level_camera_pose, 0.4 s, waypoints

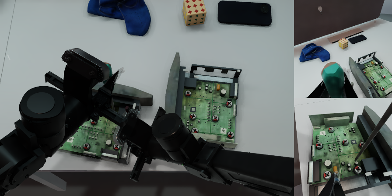R -72 784 218, -77 55 33, 38 -1 92, 0. L -85 578 285, 51 32 80, 84 1 -54, 20. Camera 847, -2 93 38, 100 2 0
R482696304423555533538499592000 L479645321551532580584501446020

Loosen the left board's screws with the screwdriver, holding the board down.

R483698304426559532539500592000 L482644320578530555558499418000
